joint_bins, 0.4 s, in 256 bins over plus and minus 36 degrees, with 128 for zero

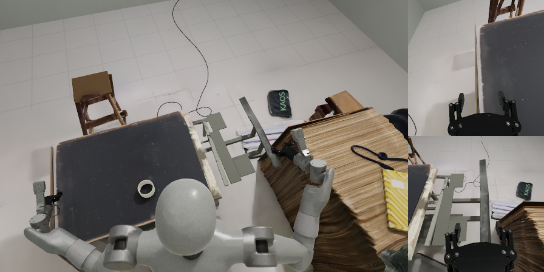R joints 2 45 31 -105 10 59 61, 470 -422 269, 76 31 -57, 37 -93 0, 71. L joints 11 27 -62 -79 12 27 -49, 288 733 86, 72 38 -58, 32 -93 -20, 69. Camera -98 -23 1304, 52 -2 -86, -1 -100 2

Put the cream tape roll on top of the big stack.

145 105 76 132 141 130 92 255 128 128 128 128 128 128 128 255
